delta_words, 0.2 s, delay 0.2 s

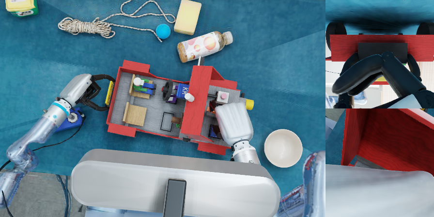R 145 951 133, -61 79 7, -20 -24 95, 40, tips -33 97 115, -52 126 135, -53 87 95, -55 85 65, -70 83 53. L -169 1039 219, 95 26 -19, 20 0 98, 80, tips 28 85 133, 44 150 141, 38 76 82, 48 74 63, 62 70 51. Camera 1112, 0 99 17, 100 0 0

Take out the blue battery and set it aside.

R right 9 up 4 near 9 tipaway 2 ccw 17 tipright 4 open 8t500500500 L right 0 tipaway 0 close 45t500500500i500500500
